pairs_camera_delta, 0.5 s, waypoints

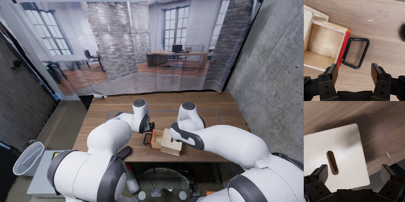R 203 236 977, 4 65 76, 87 35 -34, 79. L -41 219 1014, 9 64 77, -98 18 -4, 51. Camera 1089, -3 -66 -75

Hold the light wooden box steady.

R: position x=-14 y=+13 z=+36 rotation rx=-1.5 ry=-7.6 rz=-8.3 | L: position x=+22 y=+13 z=+45 rotation rx=-0.6 ry=+11.0 rz=+10.9 grip=-1
